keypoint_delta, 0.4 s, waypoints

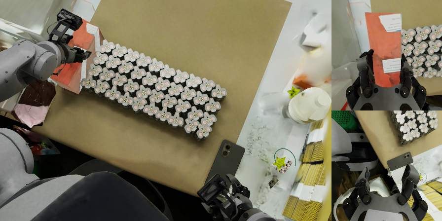R 138 937 -58, -39 82 42, 74 0 68, 94. L -283 1047 386, 24 87 44, 89 -1 -46, 65. Camera 1152, 0 99 17, 100 0 0

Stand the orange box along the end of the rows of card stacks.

R500500500497500497503500503 L500500501529500482471501515
